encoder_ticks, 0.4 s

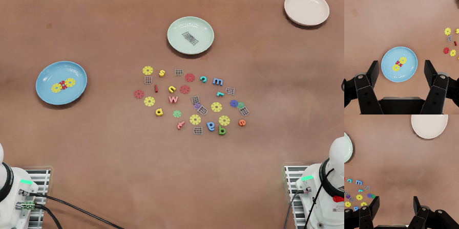R joints 3 -3 4 -107 -1 100 8, 522 -462 386, -7 -4 -100, -1 -100 4, 66. L joints 8 -6 -8 -117 -20 115 25, 553 450 379, 10 -29 -95, -33 -91 24, 70. Camera -214 -5 1083, 42 -1 -91, -2 -100 0
2083,2019,2099,828,2032,3186,2140,66,2143,1981,1955,721,1819,3362,2338,70

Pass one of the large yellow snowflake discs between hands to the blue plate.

2121,1948,2141,700,2058,3261,2215,66,2110,1903,1969,558,1650,3459,2581,70
